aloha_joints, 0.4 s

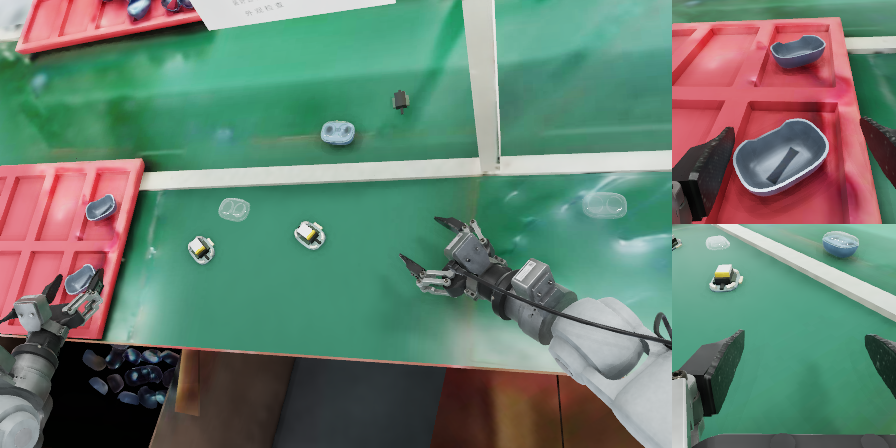R joints -37 26 -28 108 53 1 -10, 482 -67 47, 57 74 -35, 79 -61 -1, 80. L joints 49 12 45 -111 -88 -43 -18, 409 539 43, 91 15 -39, 16 -99 -1, 79. Camera 145 -196 846, 39 29 -87, 12 -96 -27
[0.848, 0.203, 0.786, -1.929, -1.538, -0.748, -0.310, 0.79, -0.643, 0.448, -0.481, 1.888, 0.933, 0.012, -0.182, 0.79]

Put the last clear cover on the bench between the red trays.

[0.814, 0.155, 0.707, -1.998, -1.470, -0.623, -0.422, 0.79, -0.643, 0.448, -0.481, 1.888, 0.934, 0.012, -0.182, 0.79]
